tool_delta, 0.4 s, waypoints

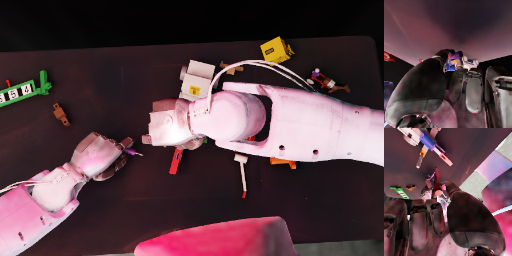R -54 711 123, -12 99 5, 94 13 -31, 15, tips -48 -77 196, -45 -100 196, -28 -75 101, -8 -76 93, 11 -84 84. L -171 887 125, 35 90 26, 29 -37 88, 13, tips -44 84 192, -44 105 191, -28 79 97, -7 80 91, 12 87 82. Camera 946, 0 98 20, 100 0 0

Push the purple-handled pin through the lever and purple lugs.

R484524533487502494485t500500500i500500500 L467505532486495499487m500500500r500500500
